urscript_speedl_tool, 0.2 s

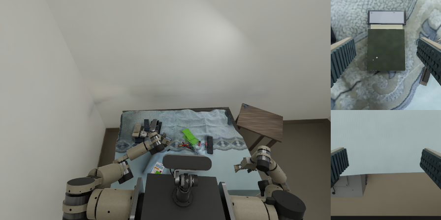R 534 1065 387, 1 100 0, 100 -1 -3, 76. L 15 1137 661, 26 88 39, 84 -1 -54, 66. Camera 1183, 1 75 66, 100 -2 0

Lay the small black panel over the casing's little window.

speedl(in_tool([0.000, 0.000, 0.000, 0.00, 0.00, 0.00]), a=5) # right
rq_move(0) # right
speedl(in_tool([-0.041, 0.086, 0.007, -0.19, -0.26, 0.49]), a=5) # left
rq_move(34) # left
